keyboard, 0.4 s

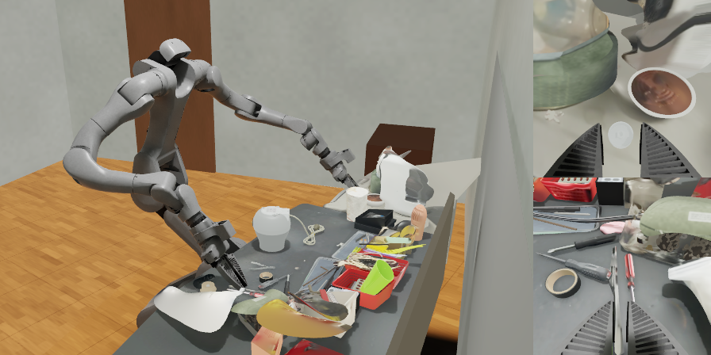R -79 878 1413, 57 78 -25, -40 1 -91, 17. L 420 863 2147, 66 74 -10, -14 -1 -99, 51. Camera 884, 0 34 94, 100 0 0

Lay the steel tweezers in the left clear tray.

R> d1 r5 w3 q1 L> z2
